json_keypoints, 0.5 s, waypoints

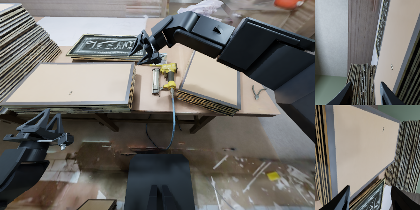R 593 116 224, -17 83 -53, -5 53 85, 48. L 355 374 179, 100 6 0, 0 -12 -99, 33. Base. Camera 217 23 481, 51 0 -86, 1 -100 0
{"right": {"points": [612.7, 16.5, 286.9, 594.4, 98.5, 194.7, 590.7, 134.4, 252.4]}, "left": {"points": [235.5, 367.5, 179.3, 355.4, 371.3, 152.5, 355.2, 377.5, 205.5]}, "base": [0.0, 0.0, 0.000]}

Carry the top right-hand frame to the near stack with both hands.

{"right": {"points": [614.6, 9.6, 285.7, 596.2, 91.4, 193.4, 593.7, 127.5, 250.8]}, "left": {"points": [235.4, 367.4, 179.2, 355.3, 371.1, 152.3, 355.0, 377.6, 205.5]}}
